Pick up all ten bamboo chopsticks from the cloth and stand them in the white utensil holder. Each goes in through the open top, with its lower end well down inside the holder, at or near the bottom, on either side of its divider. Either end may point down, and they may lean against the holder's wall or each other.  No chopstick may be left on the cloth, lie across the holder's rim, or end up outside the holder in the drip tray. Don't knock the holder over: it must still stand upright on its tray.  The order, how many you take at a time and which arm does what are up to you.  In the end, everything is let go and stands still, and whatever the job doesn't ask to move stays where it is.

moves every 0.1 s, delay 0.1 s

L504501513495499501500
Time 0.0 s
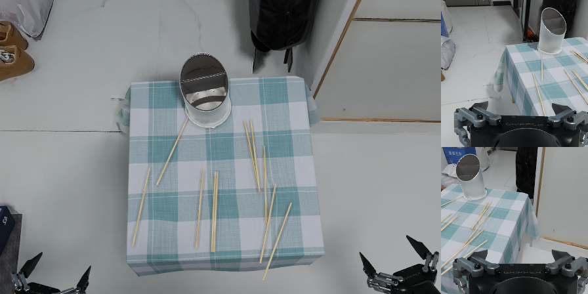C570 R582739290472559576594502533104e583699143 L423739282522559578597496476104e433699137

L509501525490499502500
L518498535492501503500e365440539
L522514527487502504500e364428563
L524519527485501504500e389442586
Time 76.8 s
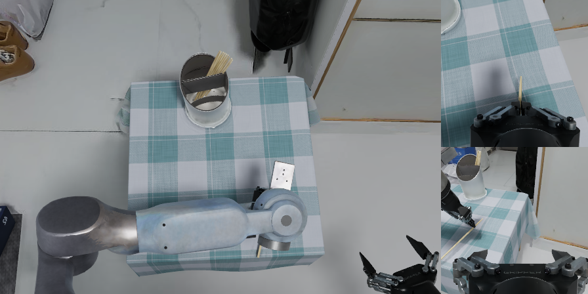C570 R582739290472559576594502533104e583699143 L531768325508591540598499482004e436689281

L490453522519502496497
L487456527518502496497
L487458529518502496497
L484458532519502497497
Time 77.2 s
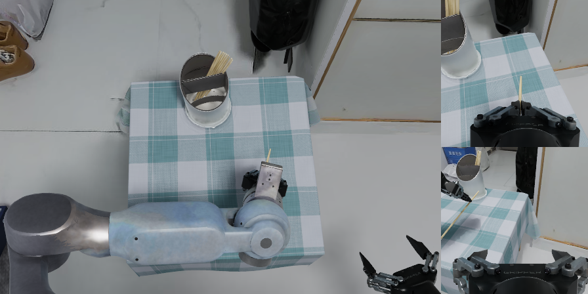C570 R582739290472559576594502533104e583699143 L525749336513577563598500480004e426683281

L484461532518502497497
L483462534518502496497
L482463536518502496497
L481465536518501497497
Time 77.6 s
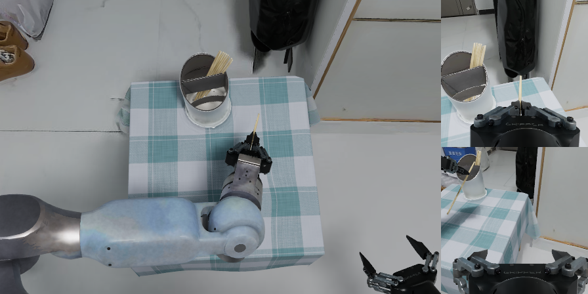C570 R582739290472559576594502533104e583699143 L518732351517556581598501478004e417677279

L480465538518501497497
L480467539518501497497e481499489
L478467540518501497497e483503488
L479470539517501496497
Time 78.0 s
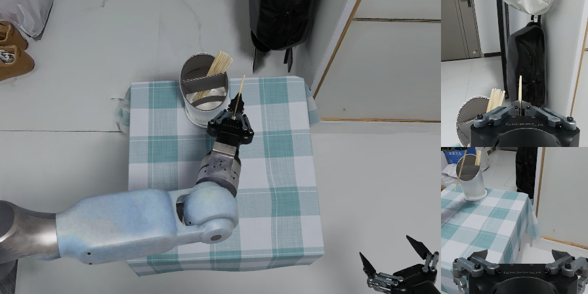C570 R582739290472559576594502533104e583699143 L509716367521531593597504477004e409675276

L477469541518501497497
L477468541518501497497
L477470540518500497497e497508495
L478469541518500497497e501512496
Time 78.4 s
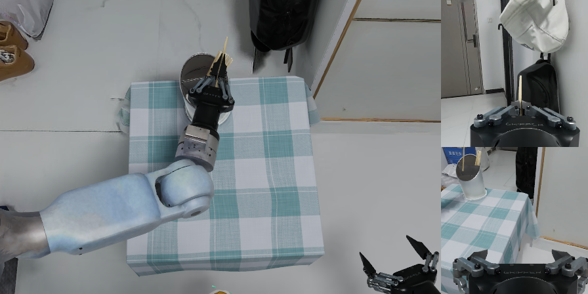C570 R582739290472559576594502533104e583699143 L501702382523504597597505477004e405676273

L478473540517500497497
L487484524510500498497
L496496509
L505499499
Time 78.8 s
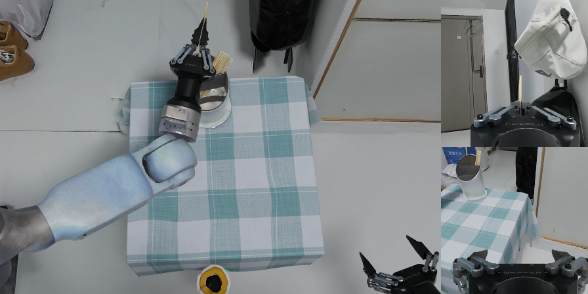C570 R582739290472559576594502533104e583699143 L492693395522485596598507479004e406679272

L505498499
L504498499
L504498499
L504498499
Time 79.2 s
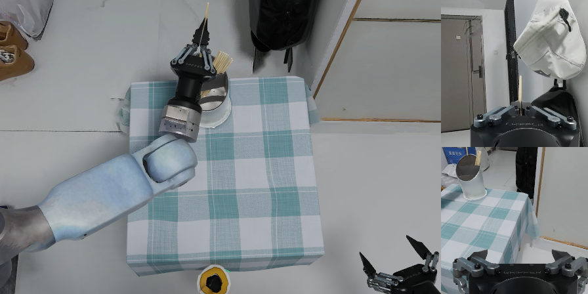C570 R582739290472559576594502533104e583699143 L493693395522485596597507478004e406679272

L503499499
hold
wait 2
L500515500
L499530500
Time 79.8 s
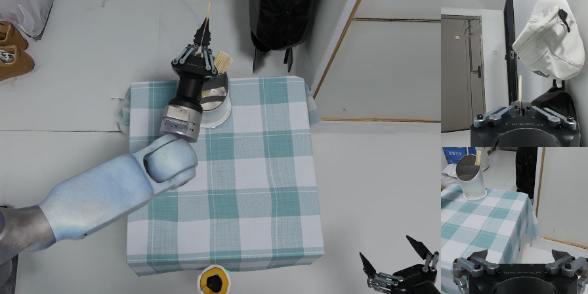C570 R582739290472559576594502533104e583699143 L494693394523484596597506478004e407679272

L497538500500501501497
L495539499
L493539499e506526490
L495542497e508530487
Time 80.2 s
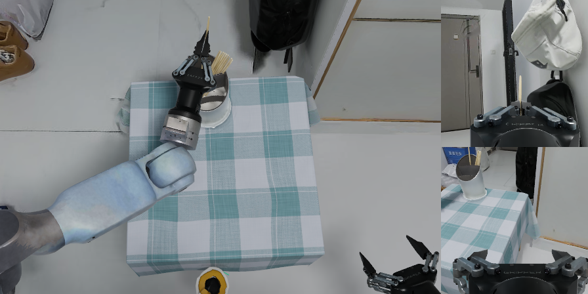C570 R582739290472559576594502533104e583699143 L493706394525483595597507476004e409685271

L494531498
L494529499
L494531499
L493540498e511527487
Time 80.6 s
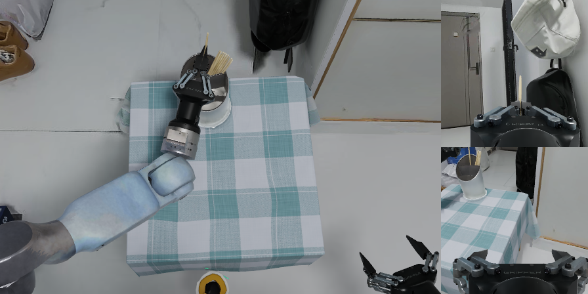C570 R582739290472559576594502533104e583699143 L492718393524483596597506476004e412693268

L495532498e508525486
L493528499
L494526499
L495521499499499501517
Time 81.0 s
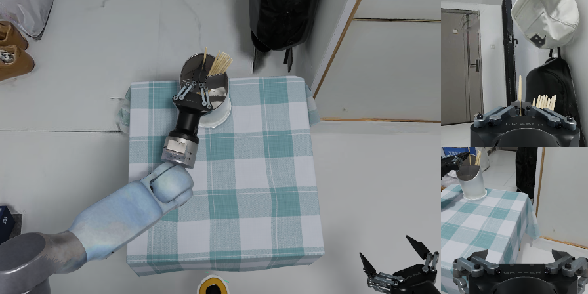C570 R582739290472559576594502533104e583699143 L491730392525484596597506476004e415701264

L496513499499499501517e504514490
L497503494500499500513e497513486
L493501489
L493493478500500500509
